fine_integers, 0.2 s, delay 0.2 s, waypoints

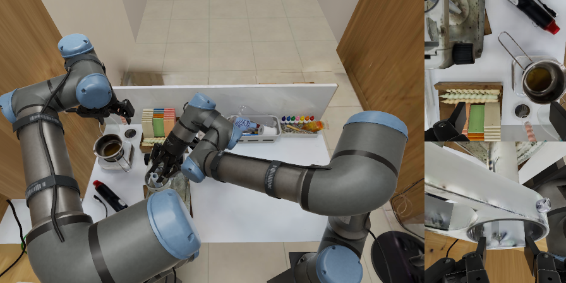R 289 252 240, -47 56 -68, -77 -64 0, 43. L 445 390 337, 0 1 -100, 1 100 1, 88. Camera -93 48 1008, 56 1 -83, -1 -100 -2
28868,25218,24021,-23602,11026,10337,4253,44457,39010,33706,97,31367,127,8760

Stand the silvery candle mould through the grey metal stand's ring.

28828,25167,23321,-23536,11157,10296,283,44405,39014,33591,66,31378,113,8760
